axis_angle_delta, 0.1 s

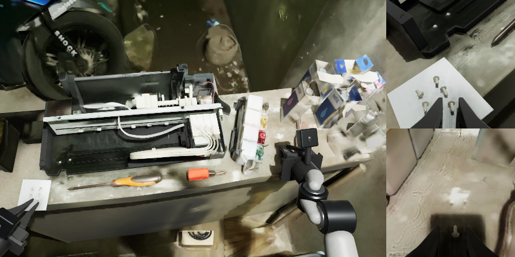R 501 -283 15, 82 8 -57, 10 -100 0, 19. L 384 347 17, 82 -41 -39, -54 -79 -31, 11. Camera 212 35 713, 46 -9 -88, -7 -100 7

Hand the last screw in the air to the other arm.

right position: 0.2 -0.1 -0.2; rotation: -0.28 -0.95 -0.09 0.6; gripper: 1.9
left position: 0.0 0.0 0.0; gripper: 1.2
